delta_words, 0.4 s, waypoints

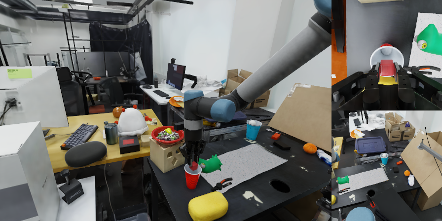R 123 439 579, 5 99 -9, 86 0 51, 24. Camera 579, 0 34 94, 100 -1 0

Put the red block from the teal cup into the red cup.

R right 1 down 29 near 2 close 24
